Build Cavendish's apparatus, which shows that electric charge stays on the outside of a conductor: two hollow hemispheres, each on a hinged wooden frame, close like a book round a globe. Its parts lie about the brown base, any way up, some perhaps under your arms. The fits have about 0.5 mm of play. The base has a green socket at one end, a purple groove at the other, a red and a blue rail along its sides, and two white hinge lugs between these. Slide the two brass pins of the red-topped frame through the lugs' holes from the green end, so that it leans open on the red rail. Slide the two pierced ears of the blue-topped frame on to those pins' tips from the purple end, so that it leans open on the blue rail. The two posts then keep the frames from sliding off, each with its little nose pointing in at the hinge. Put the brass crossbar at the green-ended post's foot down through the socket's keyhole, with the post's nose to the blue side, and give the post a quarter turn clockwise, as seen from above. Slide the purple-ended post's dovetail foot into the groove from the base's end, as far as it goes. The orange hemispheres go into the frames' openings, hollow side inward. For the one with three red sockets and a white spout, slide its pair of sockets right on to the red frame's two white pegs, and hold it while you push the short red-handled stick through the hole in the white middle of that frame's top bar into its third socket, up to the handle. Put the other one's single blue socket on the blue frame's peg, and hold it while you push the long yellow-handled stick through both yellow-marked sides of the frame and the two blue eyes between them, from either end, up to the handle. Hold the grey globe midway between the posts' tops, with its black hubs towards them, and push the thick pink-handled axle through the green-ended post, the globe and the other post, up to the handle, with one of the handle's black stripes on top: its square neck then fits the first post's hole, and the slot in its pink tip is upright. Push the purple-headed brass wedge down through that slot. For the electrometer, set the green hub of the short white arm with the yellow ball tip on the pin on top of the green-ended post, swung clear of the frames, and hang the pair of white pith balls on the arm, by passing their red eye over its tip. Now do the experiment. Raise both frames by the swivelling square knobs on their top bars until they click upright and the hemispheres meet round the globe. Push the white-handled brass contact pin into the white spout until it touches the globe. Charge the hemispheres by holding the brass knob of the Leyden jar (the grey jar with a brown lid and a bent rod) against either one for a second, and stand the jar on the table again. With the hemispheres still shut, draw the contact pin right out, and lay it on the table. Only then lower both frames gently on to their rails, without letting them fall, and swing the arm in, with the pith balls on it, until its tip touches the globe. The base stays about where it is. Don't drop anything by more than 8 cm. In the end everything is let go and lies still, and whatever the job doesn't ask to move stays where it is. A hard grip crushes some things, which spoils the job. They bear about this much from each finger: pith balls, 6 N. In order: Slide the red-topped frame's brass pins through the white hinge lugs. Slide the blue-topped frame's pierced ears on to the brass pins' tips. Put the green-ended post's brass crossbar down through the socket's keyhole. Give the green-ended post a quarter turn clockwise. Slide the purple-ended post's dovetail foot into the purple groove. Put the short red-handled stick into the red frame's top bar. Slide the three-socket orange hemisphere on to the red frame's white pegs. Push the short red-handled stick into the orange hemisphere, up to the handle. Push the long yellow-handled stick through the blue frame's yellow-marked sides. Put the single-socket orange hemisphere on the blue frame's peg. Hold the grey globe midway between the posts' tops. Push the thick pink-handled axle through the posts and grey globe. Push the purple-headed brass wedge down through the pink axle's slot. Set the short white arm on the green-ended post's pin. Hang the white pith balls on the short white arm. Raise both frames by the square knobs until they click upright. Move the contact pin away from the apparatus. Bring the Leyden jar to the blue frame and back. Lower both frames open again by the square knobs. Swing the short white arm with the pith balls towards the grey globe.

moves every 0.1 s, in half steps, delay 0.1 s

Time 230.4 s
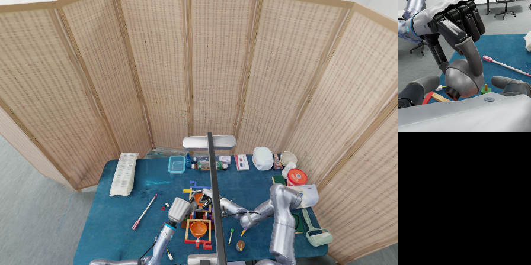C546 R495754366409525466469515594071e582673336 L491754364558567546529430566057e405730289

R490506495
R492506496
R494504498
R498502498500500500460
R498502498500500500460
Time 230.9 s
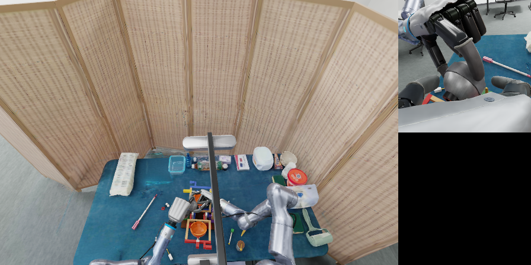C546 R494754365409525466469515594055e580674337 L491754364558567546529430566057e405731289

R498502498500500500460
R500502496498500500460
R500502496498498500460
hold
hold
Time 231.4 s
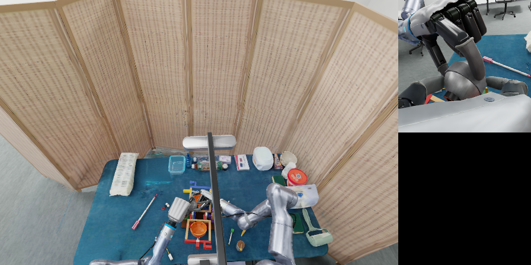C546 R494754365409525466469516594055e580674337 L491754365558567546529430566057e405731289

hold
hold
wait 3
L500500500500500502526
L500500500500500502526
L502500498500500500521
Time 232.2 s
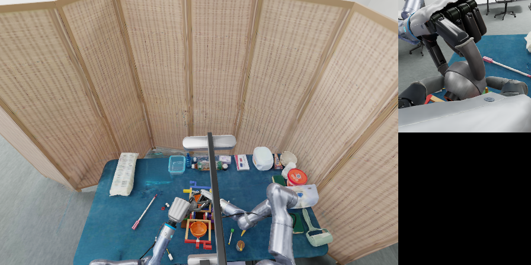C546 R494755365410525465469516594055e580674337 L492753364558567546529430565069e405731289

L496504502500498500506
L496504502
L496504502
hold
L486488491
L475474481
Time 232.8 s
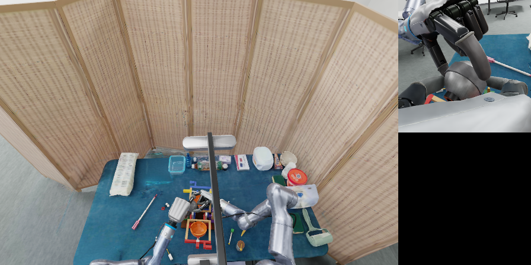C546 R494755364410525465469516594055e580674337 L491753364558567546529430566071e404729288

L471466477
L471466477
L483478487
L494492496
hold
